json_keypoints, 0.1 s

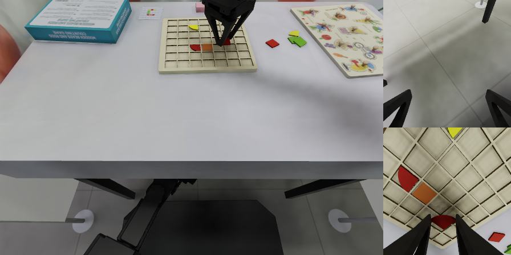R 591 -52 36, 0 -1 -100, 71 -70 1, 33. L 445 44 -377, 68 -37 -63, -56 -82 -12, 99. Base. Camera 217 26 274, 49 0 -87, -1 -100 -1
{"right": {"points": [591.0, -50.9, 155.9, 572.5, -33.1, 35.8, 610.3, -70.3, 36.1]}, "left": {"points": [363.2, 88.5, -300.9, 411.3, -5.1, -383.7, 478.0, 92.4, -369.7]}, "base": [0.0, 0.0, 0.000]}

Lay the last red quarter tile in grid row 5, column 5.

{"right": {"points": [590.7, -50.1, 154.8, 574.5, -34.2, 34.6, 608.1, -67.3, 35.0]}, "left": {"points": [363.2, 88.6, -300.9, 411.3, -4.9, -383.8, 477.9, 92.6, -369.8]}}
